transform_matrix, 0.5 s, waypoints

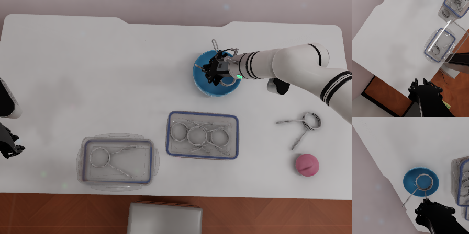R 489 -108 121, 33 41 -85, -93 29 -22, 4. L 264 367 145, 0 0 -100, -81 -59 0, 25. Camera 160 -8 846, 25 -2 -97, 2 -100 3
right matrix: -0.157 -0.932 0.328 0.489 -0.867 0.289 0.406 -0.108 -0.473 -0.220 -0.853 0.121; gripper: 0.004
left matrix: 0.587 -0.810 -0.001 0.264 -0.810 -0.587 0.000 0.367 -0.001 0.001 -1.000 0.145; gripper: 0.025

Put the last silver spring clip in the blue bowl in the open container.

right matrix: 0.092 -0.995 0.031 0.339 -0.897 -0.069 0.437 0.019 -0.432 -0.068 -0.899 0.132; gripper: 0.000
left matrix: 0.586 -0.811 -0.001 0.264 -0.811 -0.586 0.000 0.367 -0.001 0.001 -1.000 0.145
